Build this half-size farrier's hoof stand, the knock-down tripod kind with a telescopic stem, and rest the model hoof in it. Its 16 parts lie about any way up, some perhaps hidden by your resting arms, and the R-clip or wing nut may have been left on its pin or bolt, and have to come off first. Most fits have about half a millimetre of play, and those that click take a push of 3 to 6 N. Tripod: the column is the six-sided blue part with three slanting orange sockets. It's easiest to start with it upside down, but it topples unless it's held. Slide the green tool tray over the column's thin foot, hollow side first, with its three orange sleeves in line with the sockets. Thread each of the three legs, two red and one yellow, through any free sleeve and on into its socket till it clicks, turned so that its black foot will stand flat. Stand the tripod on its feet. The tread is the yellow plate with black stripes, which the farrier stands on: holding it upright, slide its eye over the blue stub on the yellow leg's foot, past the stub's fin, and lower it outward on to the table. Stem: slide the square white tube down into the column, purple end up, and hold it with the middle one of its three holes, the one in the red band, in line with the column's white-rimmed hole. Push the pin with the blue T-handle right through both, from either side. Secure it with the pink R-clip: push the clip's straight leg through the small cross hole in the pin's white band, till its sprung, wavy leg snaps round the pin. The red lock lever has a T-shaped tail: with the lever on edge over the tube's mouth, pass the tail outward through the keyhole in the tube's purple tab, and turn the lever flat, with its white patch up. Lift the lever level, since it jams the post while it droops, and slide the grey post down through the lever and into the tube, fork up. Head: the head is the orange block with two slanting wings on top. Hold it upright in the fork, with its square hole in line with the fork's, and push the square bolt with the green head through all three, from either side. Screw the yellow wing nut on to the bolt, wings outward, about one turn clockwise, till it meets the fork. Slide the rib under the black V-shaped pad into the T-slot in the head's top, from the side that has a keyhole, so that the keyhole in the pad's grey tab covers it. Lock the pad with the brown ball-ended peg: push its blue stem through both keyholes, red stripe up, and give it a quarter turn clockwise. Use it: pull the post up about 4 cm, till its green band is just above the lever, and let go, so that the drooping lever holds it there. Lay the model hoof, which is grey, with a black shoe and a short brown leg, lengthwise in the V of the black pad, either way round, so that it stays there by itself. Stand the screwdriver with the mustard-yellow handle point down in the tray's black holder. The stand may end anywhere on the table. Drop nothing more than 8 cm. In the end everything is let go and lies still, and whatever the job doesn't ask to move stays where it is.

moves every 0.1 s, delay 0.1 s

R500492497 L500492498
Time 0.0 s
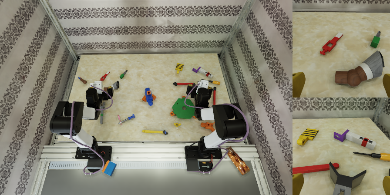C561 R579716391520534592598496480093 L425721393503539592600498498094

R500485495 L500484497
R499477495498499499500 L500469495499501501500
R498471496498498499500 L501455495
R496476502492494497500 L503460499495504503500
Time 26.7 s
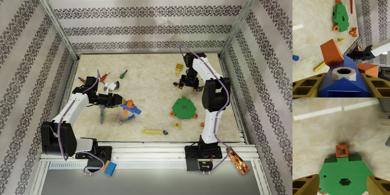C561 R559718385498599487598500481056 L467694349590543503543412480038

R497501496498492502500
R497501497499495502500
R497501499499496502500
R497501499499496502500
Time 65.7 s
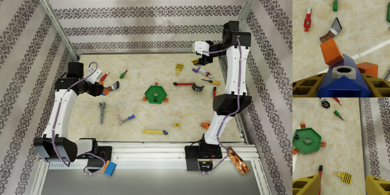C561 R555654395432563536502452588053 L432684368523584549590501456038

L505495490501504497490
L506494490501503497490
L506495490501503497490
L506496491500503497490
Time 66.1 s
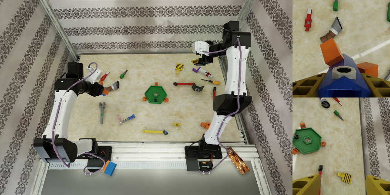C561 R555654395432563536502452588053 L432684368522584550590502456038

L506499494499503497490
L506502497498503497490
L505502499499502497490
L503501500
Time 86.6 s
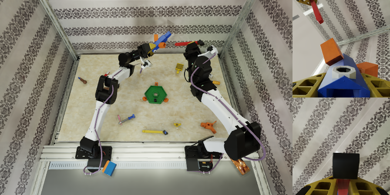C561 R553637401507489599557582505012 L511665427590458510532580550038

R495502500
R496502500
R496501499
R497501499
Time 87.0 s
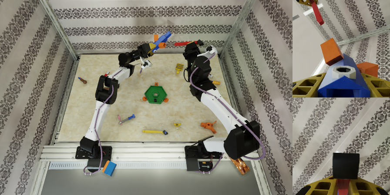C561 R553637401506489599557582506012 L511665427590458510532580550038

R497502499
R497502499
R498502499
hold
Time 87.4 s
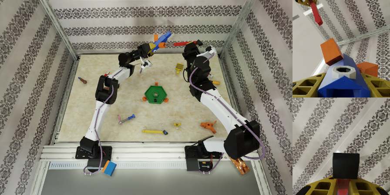C561 R552637401505489599557582506012 L511665427590458510532580550038

hold
hold
hold
hold
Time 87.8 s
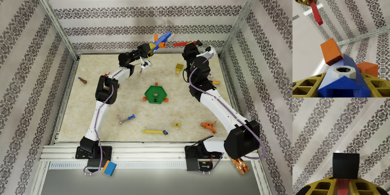C561 R552637401506489599557582506012 L511665427590458510532580550038

hold
hold
hold
R499500501
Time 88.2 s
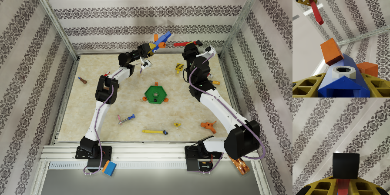C561 R552637401506489599557582506012 L511665427590458510532580550038

R498500501
R498500501500499500490
R498500502
R498500502
R496500502
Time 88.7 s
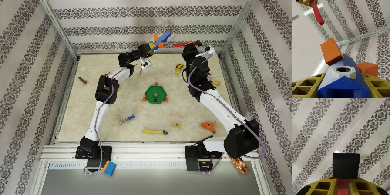C561 R551638401506489599558582505012 L511665427590458510532580550038

R496500502
R496499502
R497499502500499500490
R497498502
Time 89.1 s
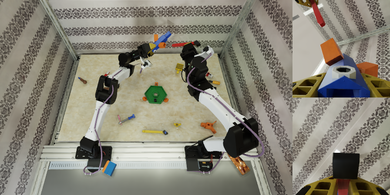C561 R550639402505490599558581505012 L511665427590458510532580550038

R497497502
R497497501
R497496501
R498494501
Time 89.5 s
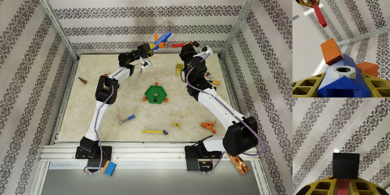C561 R549640403505491599558581505012 L511665427590458510532580550038

R499494500
R500493500
R501492500
R501492500
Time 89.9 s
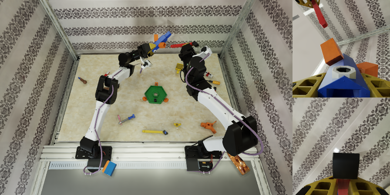C561 R548641403504491600558581505012 L511665427590458510532580550038

R501492500
R501492500
R501492500
R501493500
R501493500
R501494500
R501497500
hold
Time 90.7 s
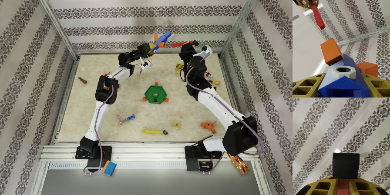C561 R548639403505490599558581506012 L511665427590458510532580550038

hold
hold
R500501500500500500506
R499501500
R498503501
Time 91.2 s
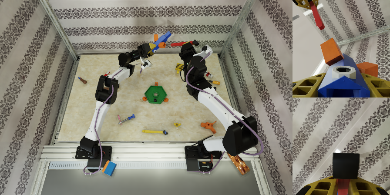C561 R548639403505489599558581506012 L511665427590458510532580550038

R498504502
R497506502499499500500
R497507502
R496507502
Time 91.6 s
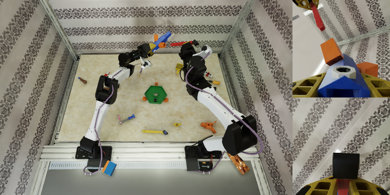C561 R548639403505489599558582506012 L511665427590458510532580550038

R494508503
R493510503
R492509503
R491509503
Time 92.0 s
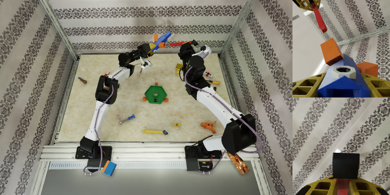C561 R547640404504489599558582506012 L511665427590458510532580550038

R492508503
R492508503
R492507502
R491506502
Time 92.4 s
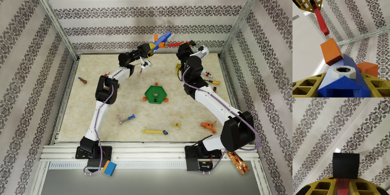C561 R546642406504490599558582506012 L511665427590458510532580550038

R491506503
R491505503
R491504503
R491502503
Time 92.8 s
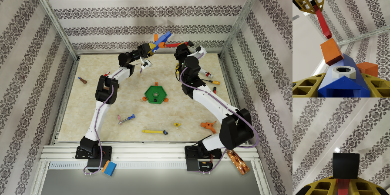C561 R543644407504490599558581506012 L511665427590458510532580550038

R491501503
R492499502
R493500502
R494499501
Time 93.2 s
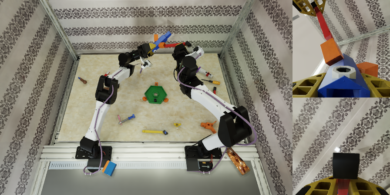C561 R541645408504491599558582506012 L511665427590458510532580550038

R496499500
R496499499
R497499499
R497499499
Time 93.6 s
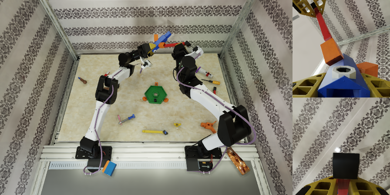C561 R541645408504490599557582506012 L511665427590458510532580550038

R497499499
R497499500
R497500500
hold
R499502500
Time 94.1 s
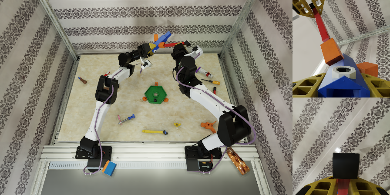C561 R540644408504490599557582506012 L511665427590458510532580550038

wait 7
R500502501
R499502501
R498502502
R498502503
R496502503500501500500
R495502503
R494502504
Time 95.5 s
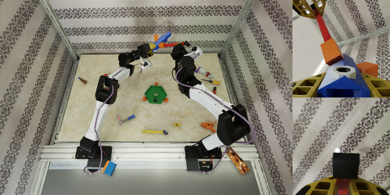C561 R540645409505490599557582505012 L512665427590458510532580550038

R494502504
R493503504
R493504504 L500499500501500500490
R493504504 L500498499
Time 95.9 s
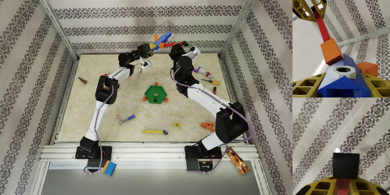C561 R538646410505489599557582506012 L512665427590458509532580550038

R493504504 L501497498
R493504504 L501497498
R492505504499499499500 L501497498501501500490
R492506504 L502497497
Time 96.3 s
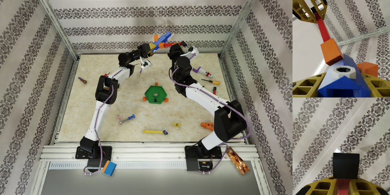C561 R537647411506489599557582506012 L511665427590458510532580550038

R492507504498498499500 L503497497
R492507504498498498500 L503497496
R492507504498498498500 L503497496
R494507503498498498500 L503498496
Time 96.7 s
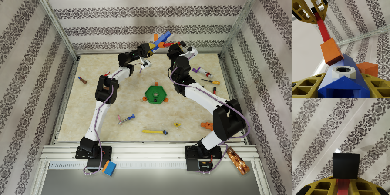C561 R536647411506489599557582506012 L511665427590458510532580551038

R495506502498498498500 L503498497
R496506502498498498500 L503498497
R496506502497498498500 L503499497
R496507502497498498500 L503501497
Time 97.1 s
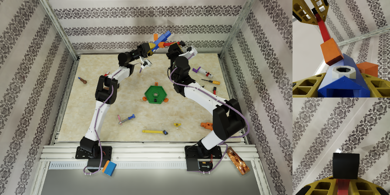C561 R535647411506488599557582507012 L511664427590458509532580551038

R497507502497498498500 L503502498
R497507502497498498500 L503501498
R497507502497498498500 L502502498
R497507502497498498500 L502501498
R497507502498498498500 L502501498
R497507502498498499500 L502501498
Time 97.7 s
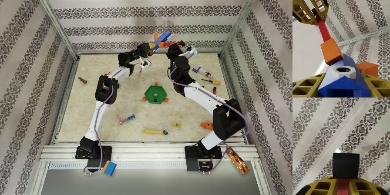C561 R535647411506488599557582506012 L511664427590458509532580551038

R497507502 L502501498
R497507501 L502501498
R497506501 L502501498
R497506501 L502501498
R497506501 L502501498
R497506501 L502501498
R497506501 L502501498
R497505501 L502500498
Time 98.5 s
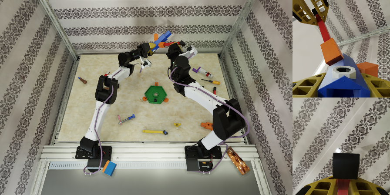C561 R535647412505489599557582506012 L511664427590458510532580551038

R497505500 L501500498
R497504500 L501500498
R497504500 L501500498
R498504500 L501500498
R498504500 L501500498
R498504500 L501500498
R498504500 L501500498
R498504500 L501500498
R498504500
R498504500
R498504500
R499503500499500499532
R500502501499500500532
R507495499502503501519 L498500503
R517479496506507504500 L487501514497495498490
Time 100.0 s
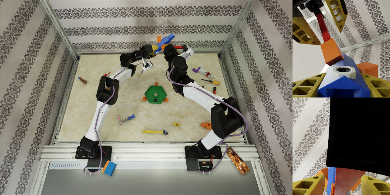C561 R531653413499495600560580504043 L515664423591459504533579552038

R517479496506507505500 L488501513498495498490
R518478496507508505500 L489501512498495498490
R519477495507508505500 L490501512498496498490
R520476494508509506500 L491501510498496498490
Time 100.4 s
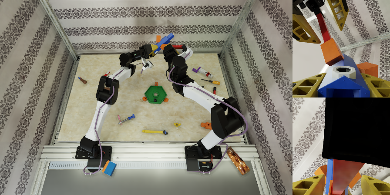C561 R530654413497496600561579505043 L514664423591459504533579552038

R520477486508509506500 L494501509498497498490
R519477478508509506500 L495501508497497499490
R522475465509508504500 L496502507497497499490
R528470456510508503500 L497502507497498499490
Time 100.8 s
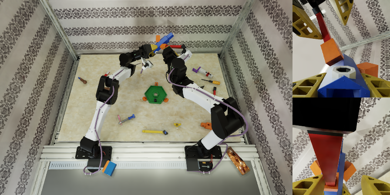C561 R529658411495499600562579504043 L514663424591458505533578552038

R546466453512507497500 L497504507497498500490
R559462453514506492500 L497505506497499501490
R564471461512505485507 L498507506497499501490
R563480471510505479507 L499508506496499501490
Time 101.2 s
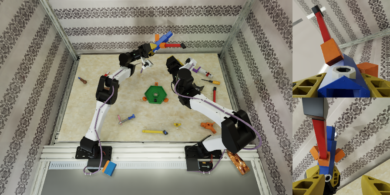C561 R536660397491499600568573506045 L513663425590457507533578553038

R552494495501505476500 L500508505496500501490
R541504513493506474500 L501508504496500502490
R538512529486508474500 L501508503497500502490
R538513538482509474500 L501509504497500502490
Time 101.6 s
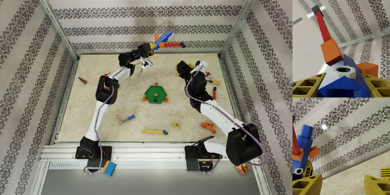C561 R549668397492511599583556501050 L512663426590456508533578553038

R544514539479509475500 L501509503497500502490
R550516535477509476500 L501508503497500502490
R555519527476508477500 L501508503497500502490
R558522521475507478500 L502507503497500502490
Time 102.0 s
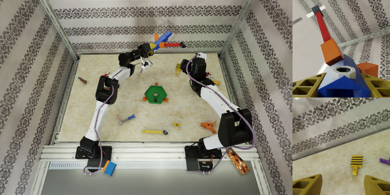C561 R559682409500543590593533485050 L512663426590457508533579552038

R560525513473505480500 L501505502
R561525509472504482500 L501503501
R562524501471503484500
R562523496471501486500
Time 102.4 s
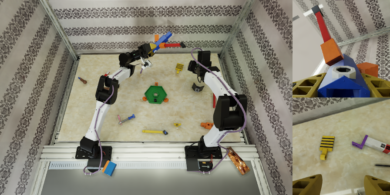C561 R574698414508572569596512476050 L512665427590458509532581550038

R562522487470500489500
R561521482470499491500 L500499498
R558519474469498494500 L500499498
R556518469469497496500 L500498498
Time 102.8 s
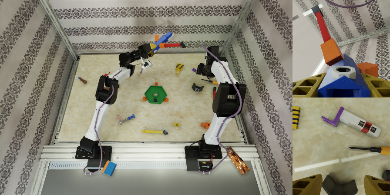C561 R589711411509592539597501475050 L512665427590458510532581549038

R553516463469497499500 L500497498
R550514458469496502500 L500497498
R543508458472496503500 L500497498
R536503460476496503500 L500497498
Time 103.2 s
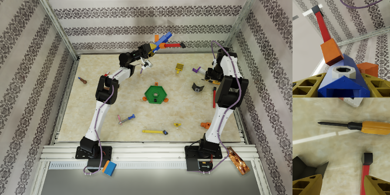C561 R603720402501600508597501476050 L512665427590459510532581549038

R526496469483496501500 L500497498
R520492478489496499500 L500497498
R516489487494497496500 L500497498
R516489493497497494500 L500498498
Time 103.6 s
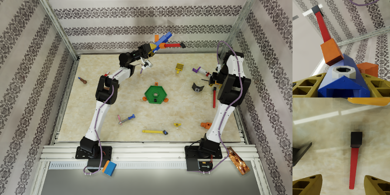C561 R607723393492599490597505477050 L512665427590459510532581549038

R517490497499498493500 L500498498
R518491499500498492500 L500498499
R518491499501498492500 L500498499
R519491499501498492500 L500498499
